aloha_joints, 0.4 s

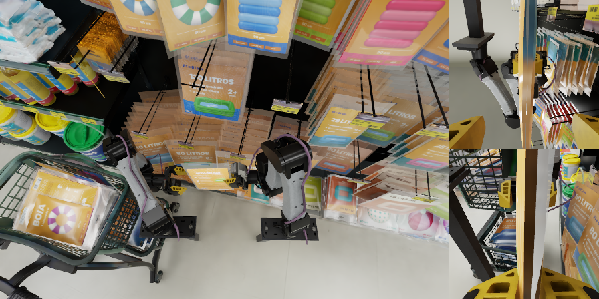R joints 23 124 16 74 -64 -28, 194 11 854, -1 97 -25, 100 -1 -5, 12. L joints 32 162 67 -89 56 0, 195 191 817, -3 -100 4, 100 -3 -7, 66. Camera -78 4 1736, 42 2 -91, 2 -100 -1
[0.564, 2.828, 1.168, -1.559, 0.977, -0.008, 0.70, 0.396, 2.172, 0.286, 1.291, -1.109, -0.494, 0.13]

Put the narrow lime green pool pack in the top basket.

[0.421, 2.821, 1.089, -1.490, 1.134, 0.029, 0.70, 0.396, 2.172, 0.286, 1.291, -1.109, -0.494, 0.00]
